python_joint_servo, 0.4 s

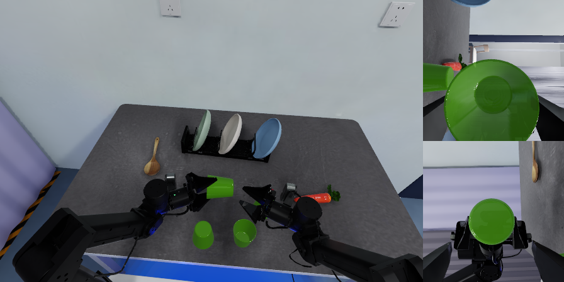R joints 21 80 22 57 -46 89, 283 -71 190, 41 91 -1, -2 0 -100, 80. L joints -29 88 31 56 35 -90, 308 27 190, 45 -89 -2, 2 0 100, 73. Camera -66 15 798, 69 4 -72, 8 -100 2
right.servo_j([0.370, 1.400, 0.391, 0.999, -0.794, 1.561])
right.gripper.move(0.080)
left.servo_j([-0.500, 1.536, 0.539, 0.973, 0.610, -1.566])
left.gripper.move(0.073)

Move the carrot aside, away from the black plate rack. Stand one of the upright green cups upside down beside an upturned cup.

right.servo_j([0.524, 1.591, 0.563, 1.017, -0.644, 1.561])
right.gripper.move(0.077)
left.gripper.move(0.056)
